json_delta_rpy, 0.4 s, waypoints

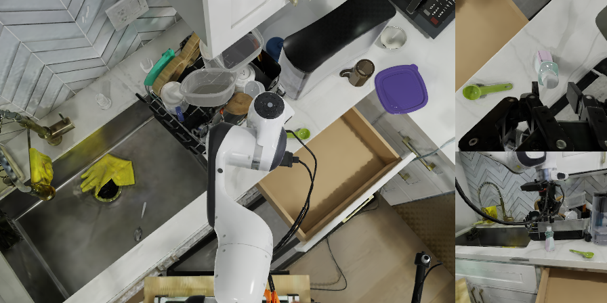R 554 -93 404, -1 -1 -100, 8 100 -1, 41. Camera 256 -7 1642, 21 0 -98, 0 -100 0

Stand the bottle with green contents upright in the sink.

{"arm": {"position": {"x": -0.3, "y": 2.3, "z": -81.3}, "rotation": {"roll": 0.1, "pitch": 0.0, "yaw": -4.1}, "grip": 0.68}}
